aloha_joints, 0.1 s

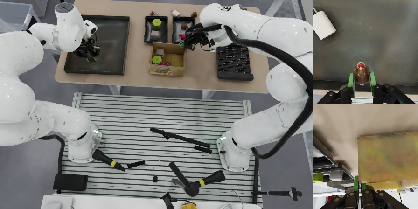R joints 15 -1 10 -136 61 140 74, 471 -95 93, 5 64 -77, -100 8 0, 4. L joints -11 -23 7 -156 4 132 -17, 376 388 66, 0 0 -100, 18 -98 0, 28. Camera -203 7 988, 34 1 -94, 5 -100 0
[-0.187, -0.405, 0.114, -2.717, 0.070, 2.303, -0.302, 0.34, 0.255, -0.020, 0.181, -2.373, 1.058, 2.442, 1.291, 0.04]

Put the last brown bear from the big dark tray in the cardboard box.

[-0.190, -0.404, 0.109, -2.713, 0.069, 2.298, -0.308, 0.08, 0.255, -0.020, 0.181, -2.373, 1.058, 2.442, 1.291, 0.00]
